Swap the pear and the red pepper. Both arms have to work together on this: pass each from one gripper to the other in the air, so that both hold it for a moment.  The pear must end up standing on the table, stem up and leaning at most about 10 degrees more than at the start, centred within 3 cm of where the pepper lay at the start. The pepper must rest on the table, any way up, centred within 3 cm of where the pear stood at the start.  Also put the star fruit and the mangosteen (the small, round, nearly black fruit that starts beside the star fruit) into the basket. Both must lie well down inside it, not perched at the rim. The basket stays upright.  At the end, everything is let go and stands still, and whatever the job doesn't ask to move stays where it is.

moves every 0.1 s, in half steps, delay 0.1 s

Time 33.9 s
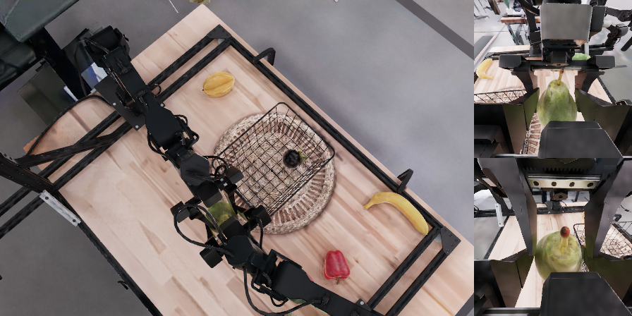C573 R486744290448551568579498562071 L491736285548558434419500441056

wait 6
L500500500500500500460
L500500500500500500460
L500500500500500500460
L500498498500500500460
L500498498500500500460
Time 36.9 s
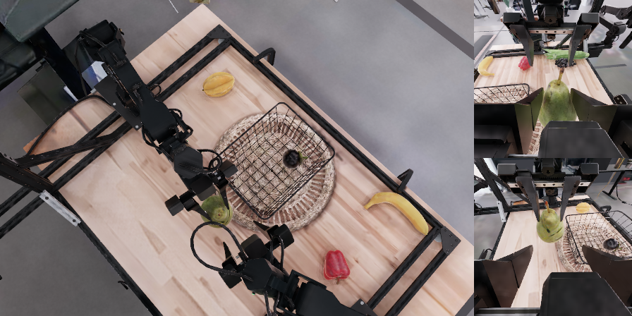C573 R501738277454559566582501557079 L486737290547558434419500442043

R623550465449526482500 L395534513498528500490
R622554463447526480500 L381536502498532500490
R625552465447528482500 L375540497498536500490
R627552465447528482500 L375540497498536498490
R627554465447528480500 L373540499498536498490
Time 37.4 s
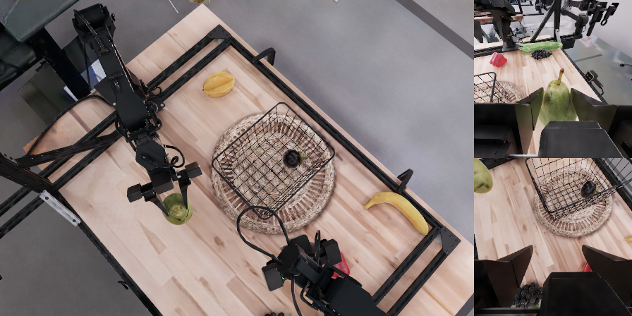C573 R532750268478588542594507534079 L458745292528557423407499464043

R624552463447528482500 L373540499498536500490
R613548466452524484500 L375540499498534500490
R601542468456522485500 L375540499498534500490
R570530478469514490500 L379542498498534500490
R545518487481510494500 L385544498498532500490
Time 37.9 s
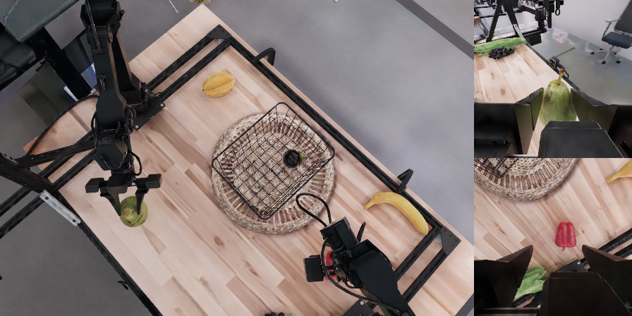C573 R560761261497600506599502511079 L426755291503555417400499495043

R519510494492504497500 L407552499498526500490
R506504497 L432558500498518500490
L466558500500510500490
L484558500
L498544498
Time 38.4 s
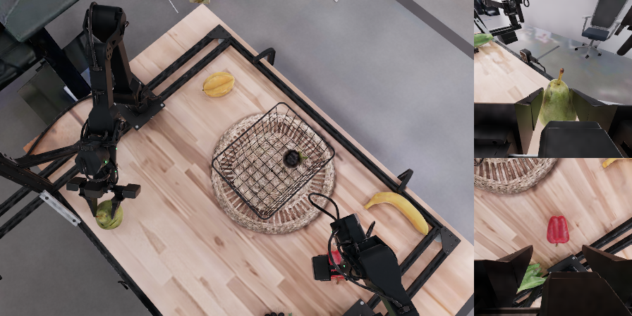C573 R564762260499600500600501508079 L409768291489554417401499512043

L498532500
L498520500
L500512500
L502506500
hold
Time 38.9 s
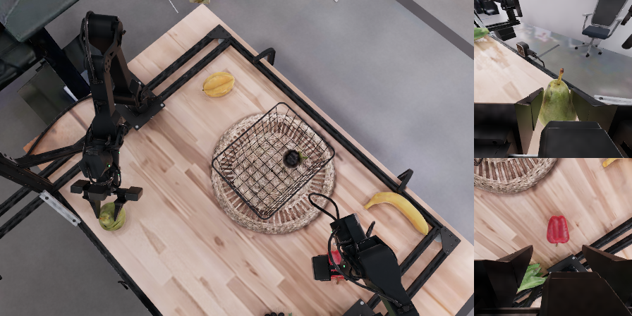C573 R564762259499600500600501508079 L409774291489554417401499512043

hold
hold
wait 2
R502508502 L500500502500500500538
R502516502500498500500 L498500502500500500538
R504538503 L500500500500500500534
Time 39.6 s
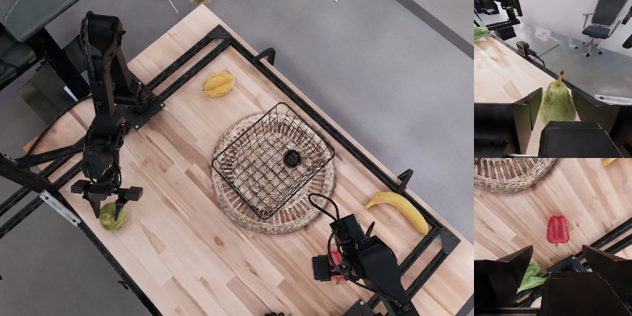C573 R564764259499600499600501507079 L409774291489555417401499512056

R504554503500496500500 L500500500500500498514
R502566504
R502570504500496500500
R502566504
R500558502
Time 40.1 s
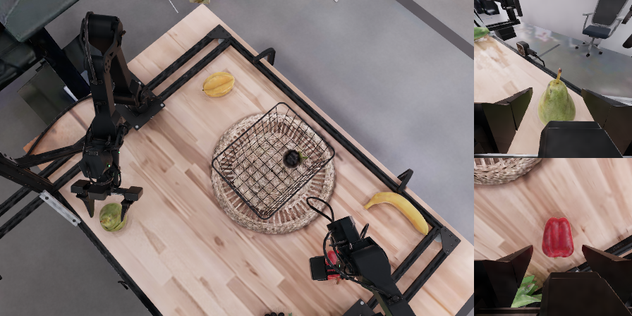C573 R565776260499600499600501510079 L409774291489555417401499512079

R500546500
R500534500
R500520500
R498512502
R500506502
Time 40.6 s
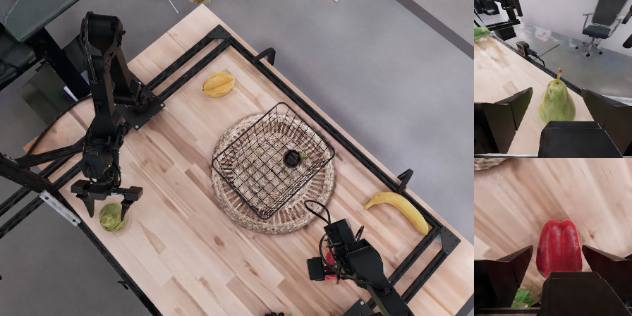C573 R565787260499600499599501511079 L409774291489555417401499512079

hold
hold
hold
hold
R500500498500500500460 L501496508
R500498500500500500460 L502488514
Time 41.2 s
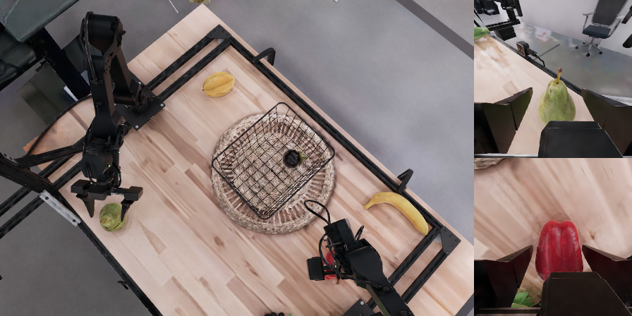C573 R565788260499600499599501511073 L409774292489554417401499512079

R500500500500500500460 L504480534
R498500502500500500460 L506472550
R498498502500500500460 L518468564502492504500
R500496502502500500460 L525466574505484507500
R500484500 L540472580508470515500
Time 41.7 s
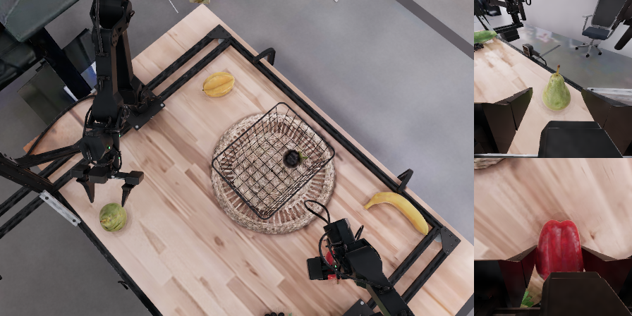C573 R565788260499600499599501511062 L411767302491554417400498509079

R500470500 L550476583510460519500
R513454521 L558482584513450523500
R524448533 L564484583515446524500
R546456563 L566486583515444524500
R558468582 L566486583513442525500
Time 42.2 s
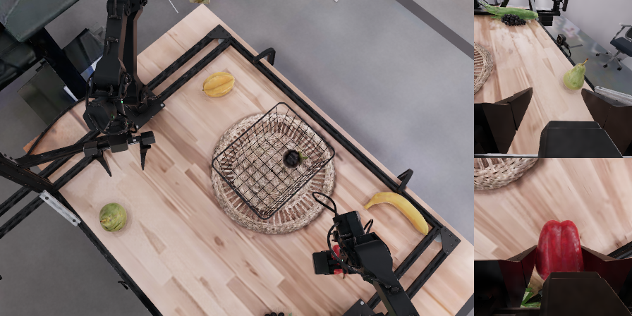C573 R567780263499600500599501510062 L423762321511562422405484474079

R558494584 L563490585513442525500
R551514572 L565490585513444523500
R532534547 L562492581513446523500
R517544526 L558494580513448523500
R505542507 L556496578513450521500
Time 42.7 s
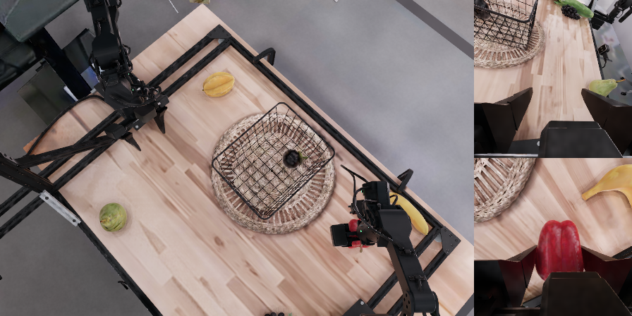C573 R580781281499600499599501511062 L441758344534575443438472427079

R502534502 L555498576515450520500
R500520500 L555500576515450520500
R500512500 L558500580515448522500
R500504500 L560500583513446523500
L560502583513444523500
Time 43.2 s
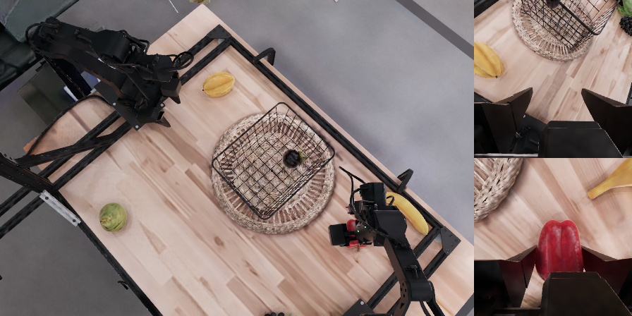C573 R580787281499600499599501511062 L455757363539587470482475405079

L561504585513444523500
L563504585513444523500
L563508585513444525500
L560510583513442525500
L553508576513448521500
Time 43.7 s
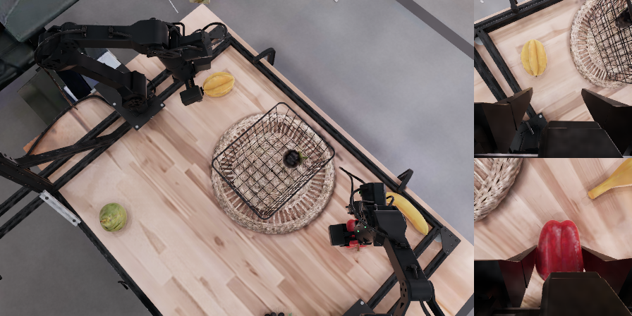C573 R580787281499600499599501511062 L470759384527596497533488406079

L546508565510456517500
L531504543505470511500
L519504526503482508500
L509502511502492504500
L502502504
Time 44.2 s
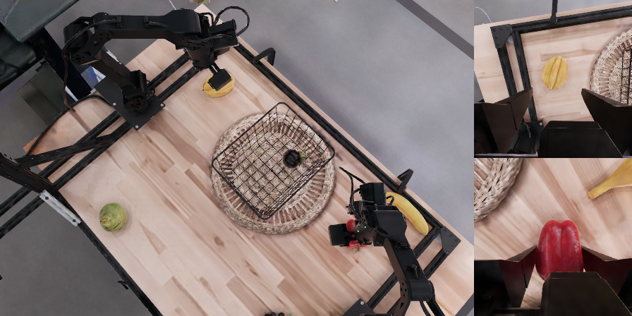C573 R580787281499600499599501511062 L478761396514598510558499419079

hold
hold
hold
R500502500500500500519 L502508502500504500500
R498502500500500500519 L502518504500508500500
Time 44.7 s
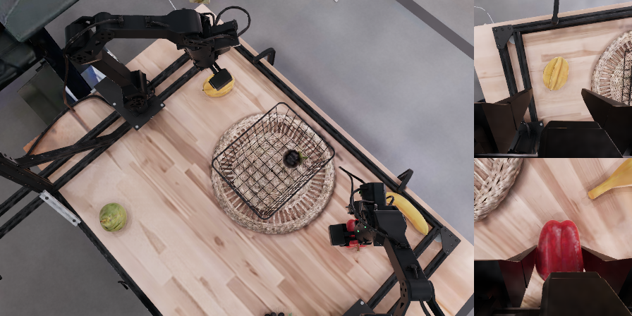C573 R580787282499600499599501511062 L479761396514598510559500419079

R500500498500500500517 L507538507500516500500
L509552509500522500500
R500492500 L509566509500520500500
R500484498 L511570511500516500500
R500460500 L511564507500508500500
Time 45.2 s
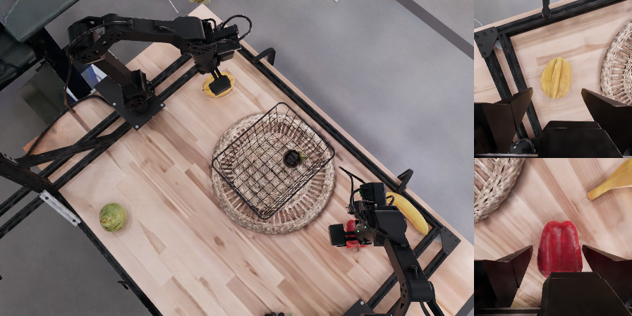C573 R580786282499600500599501511079 L480773398515598508547500412079

R500442502 L509558505
R500422500 L506546503
R500412500 L506536503
R502414498 L504520502
R502426500 L502512502
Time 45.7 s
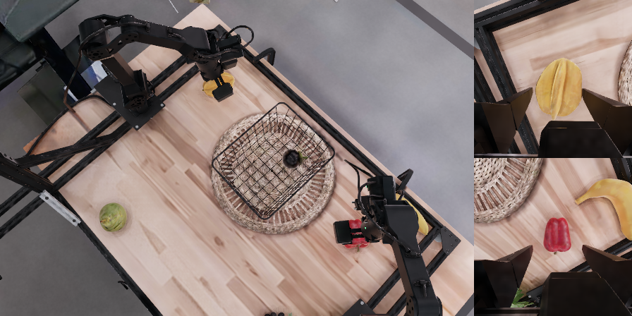C573 R580771282499600499599501511079 L482784399516598508545500411079

R502450500 L502504500
R500468502
R498486500
R500496500
hold
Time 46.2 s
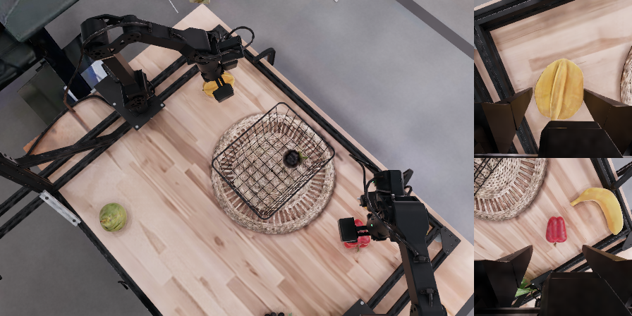C573 R580759282499600500599501511079 L482786399516598508545500411079

hold
hold
L500502500500500500460
L500502500500500500460
L500500500500500500460
L500500500500500500460
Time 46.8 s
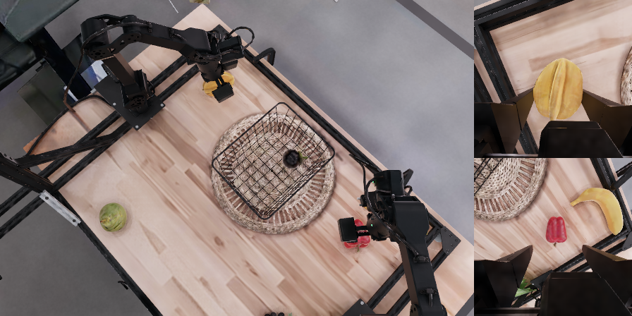C573 R580759282499600500599501511079 L482786399516598508545500411069

L500500500500500500460
L500500502500500500460
L498488500
L498478500
L501454494500502500490
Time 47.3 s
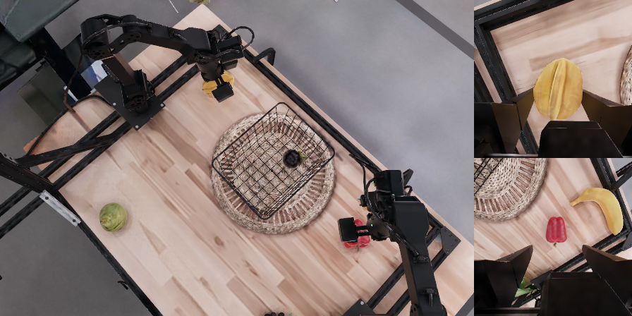C573 R580760282499600500599501511079 L482785399515599508545500411069

L501436490500504500490
L502420468500514498490
L502416449502522496490
L509414424501532494490
L513416410499538494490
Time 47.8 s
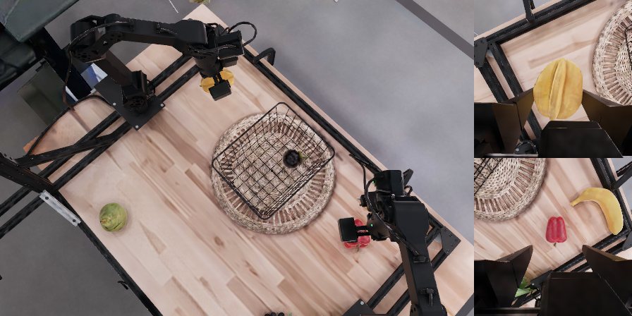C573 R580760282499600500599501511079 L483768392517598506534500406068

L524422400499544492490
L532426399499548492490
L546436396499550492490
L556444397501548492490
L566460395501546492490
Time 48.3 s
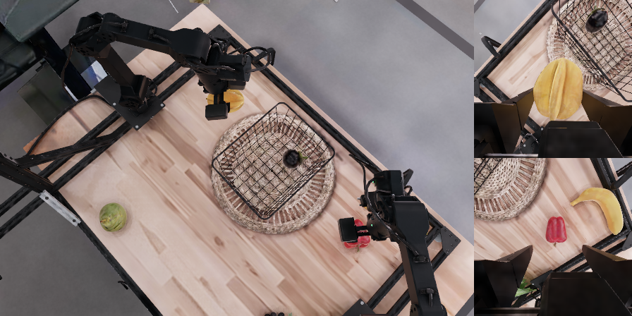C573 R580760282499600500599501511079 L491750367524597497495498400068

L570468397499544492490
L574480396499542494490
L578488398499540494490
L572504409501536494490
L564516416500532496490
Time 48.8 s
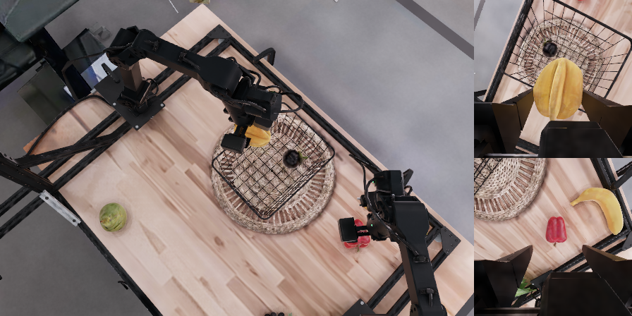C573 R580760282499600500599501511079 L509745342526596488460499409068

L545540442502520498490
L532558462500512498490
L516576482500506498490
L507586493
L500588500
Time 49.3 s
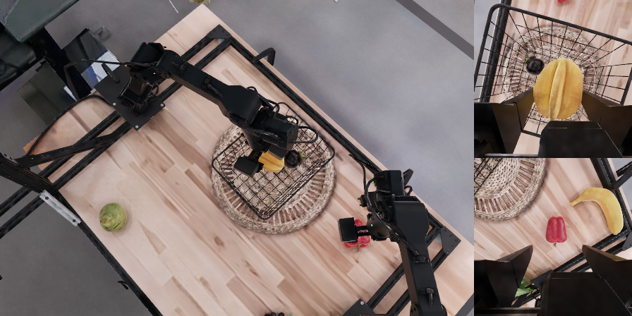C573 R580760282499600500599501511079 L518757331525595484448500415068

L500584500
L502572500
L502560498
L504540498
L502530500
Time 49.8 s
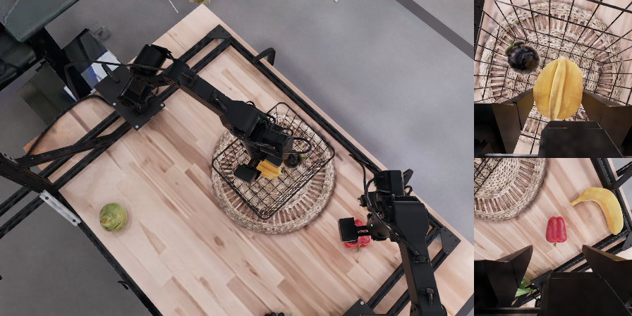C573 R580760282499600500599501511079 L517778331525595484447500415068

L500518500
L500510500
hold
hold
hold
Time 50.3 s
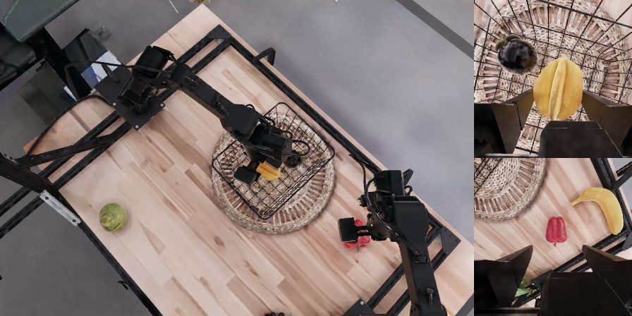C573 R580760282499600500599501511079 L517781331525595484447500415068

hold
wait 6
L500502500500500500514
L500502500500500500512
L500500500500500500511
hold
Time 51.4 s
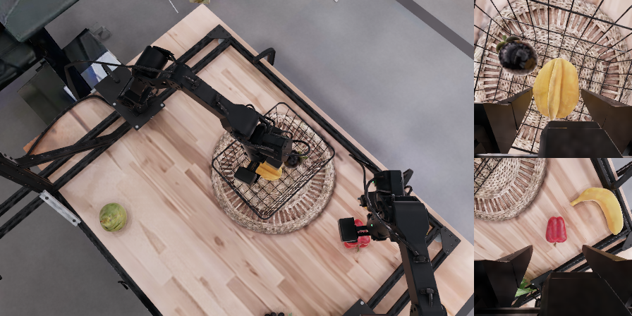C573 R580760282499600500599501511079 L518781331526595484447500415078

L498494500
L498484500
L498458500
L498438502
L498414502
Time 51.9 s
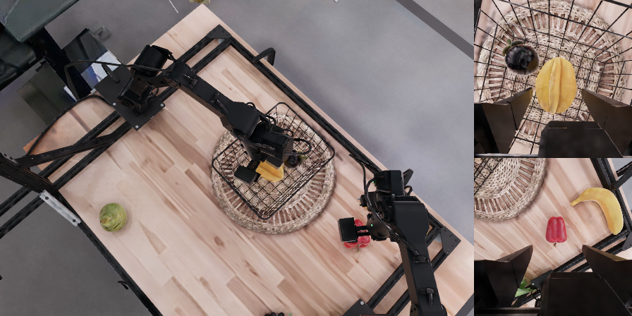C573 R580760282499600500599501511079 L518776331526595484447500415079

L494406503
L483406508
L471414513
L464434520
L462448521
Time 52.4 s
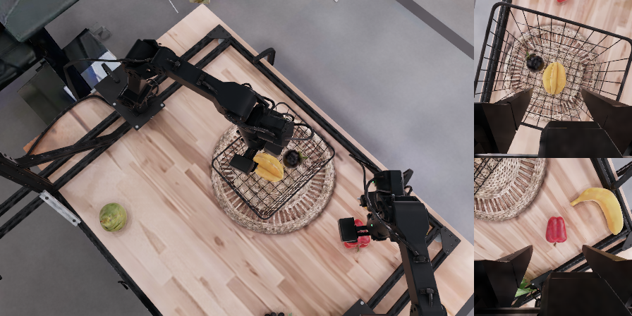C573 R580760282499600500599501511079 L514754333526595484447500415079

L468470516
L477482513
L491494507
hold
hold
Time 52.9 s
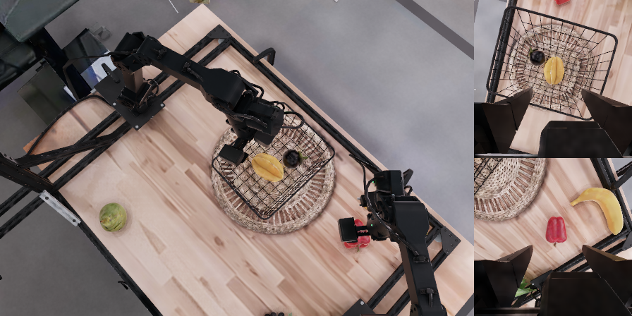C573 R580760282499600500599501511079 L509747335526595484447500415079

hold
hold
hold
hold
hold
